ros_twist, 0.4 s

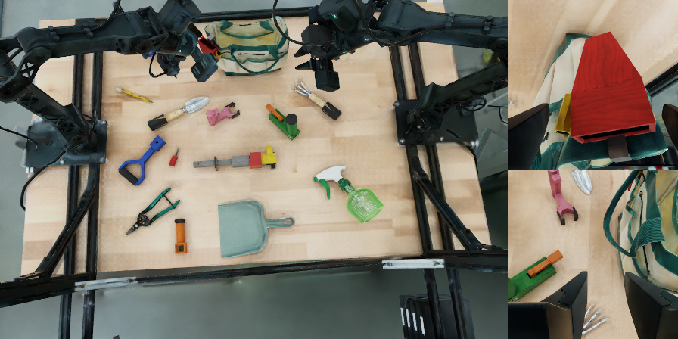R 120 -123 175, 7 66 -74, 99 2 11, 26. L 199 104 127, 32 -50 -81, 88 48 5, 79. Camera -319 11 986, 22 -1 -98, -6 -100 -1

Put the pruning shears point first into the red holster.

right_twist: {linear: {x: 0.000, y: 0.000, z: 0.000}, angular: {x: 0.00, y: 0.00, z: 0.00}}
right_gripper: {position: 0.027}
left_twist: {linear: {x: -0.084, y: 0.060, z: 0.104}, angular: {x: 0.15, y: -0.05, z: -0.33}}
left_gripper: {position: 0.080}
